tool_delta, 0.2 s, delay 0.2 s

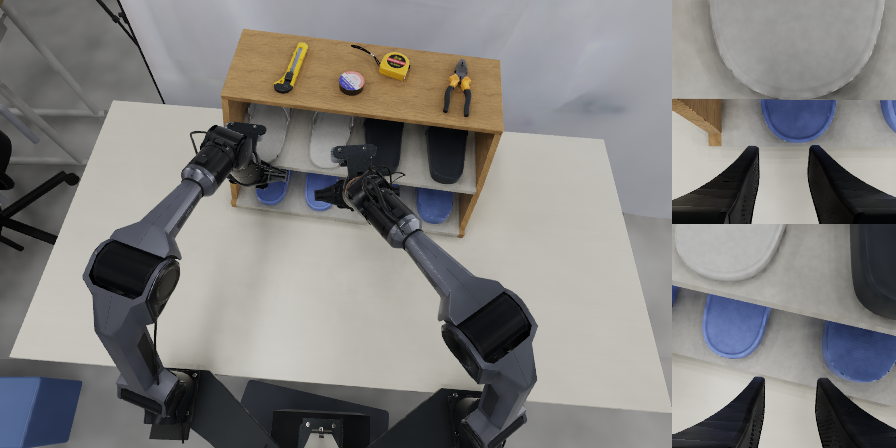R 56 725 405, -4 87 49, 100 0 7, 28. L -159 761 457, 3 96 29, 99 1 -14, 28. Camera 893, 3 91 42, 100 -3 0

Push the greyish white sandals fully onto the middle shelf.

R500500500500500500499 L507504488499506500499
